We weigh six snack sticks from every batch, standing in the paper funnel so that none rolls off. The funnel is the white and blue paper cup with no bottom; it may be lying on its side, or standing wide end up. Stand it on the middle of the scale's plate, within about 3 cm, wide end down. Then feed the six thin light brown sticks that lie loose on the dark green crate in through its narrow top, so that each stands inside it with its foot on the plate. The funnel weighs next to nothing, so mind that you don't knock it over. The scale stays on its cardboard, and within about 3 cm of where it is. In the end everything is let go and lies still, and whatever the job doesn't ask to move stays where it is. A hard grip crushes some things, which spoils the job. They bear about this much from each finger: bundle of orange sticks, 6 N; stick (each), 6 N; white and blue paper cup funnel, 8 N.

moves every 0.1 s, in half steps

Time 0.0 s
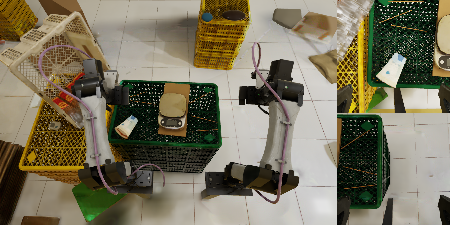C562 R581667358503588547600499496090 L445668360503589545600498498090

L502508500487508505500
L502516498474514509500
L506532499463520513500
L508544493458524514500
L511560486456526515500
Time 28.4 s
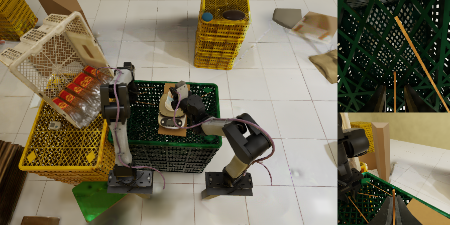C562 R500692388446512583584499555002 L448738400499600500519500598019

R505508503 L500510498
R504508501 L500510498
R504508501 L500510498
R502508500 L500510498
R500506500 L500510498
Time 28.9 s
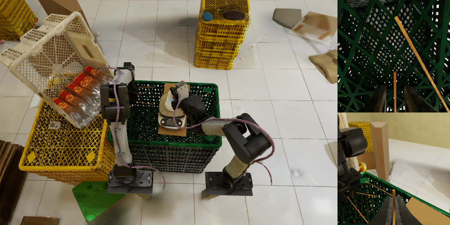C562 R501693388447512584584499554002 L448738399499600500519500598019

R500504500 L500510498
L500510498
L500510498
L500510498
L500510498
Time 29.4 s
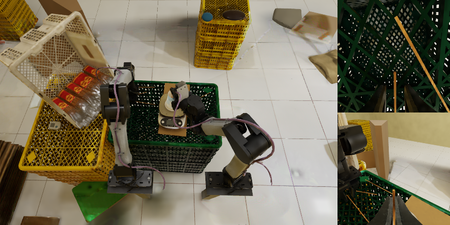C562 R501694388447514583584499554002 L448738399499600500519500598019

L500510498
L500510498
R498498500502500500509 L500504498
R498498500502500500509 L500500498
R500498500502500500505 L500500498500498500486
L500500498500498500486
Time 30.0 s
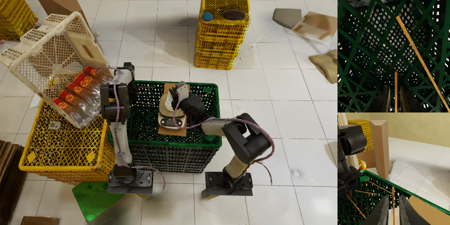C562 R501694388447514583584499554010 L448738399499600500519500598006

L500500500500498500495
hold
hold
hold
hold
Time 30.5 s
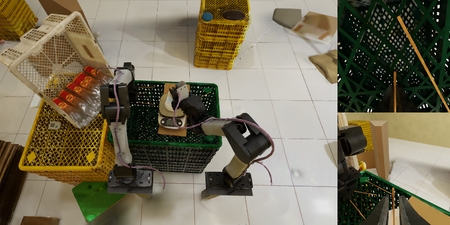C562 R501693388447513584584499554010 L448738399499600500519500598002

hold
hold
hold
R515496475 L502470498
R533492452 L505440497
R533486450 L504434499
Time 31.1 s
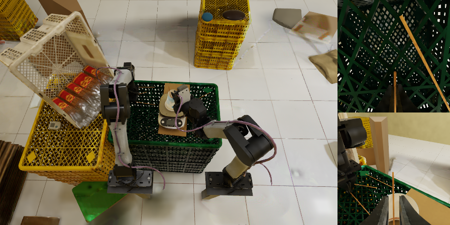C562 R504696384447516583584499554010 L448737399499600499518501598002

R548474467499504504509 L510408500513512505500
R562486484495510505509 L515386499523520509500
R557502489489508504500 L515390497525522509500
R549512500478514506500 L510390502532528515500
R535512507470518508500 L504406501535532519500
